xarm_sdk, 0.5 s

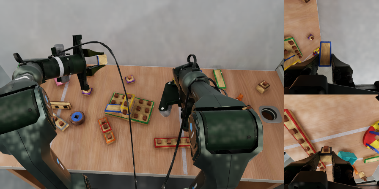R 272 -175 58, -1 -23 -97, 97 -22 4, 31. L 402 138 177, 65 -64 -41, 61 12 78, 31. Camera -112 -31 712, 58 3 -81, 6 -100 0
right.set_servo_cartesian([271.8, -175.1, 57.6, 177.5, 13.3, 76.6])
right.set_gripper_position(262)
left.set_servo_cartesian([402.3, 138.5, 177.0, 117.6, 27.8, 59.1])
left.set_gripper_position(264)

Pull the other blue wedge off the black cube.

right.set_servo_cartesian([274.4, -177.9, 40.2, 180.2, 15.0, 92.0])
right.set_gripper_position(0)
left.set_servo_cartesian([402.1, 138.5, 176.9, 117.6, 27.8, 59.0])
left.set_gripper_position(0)
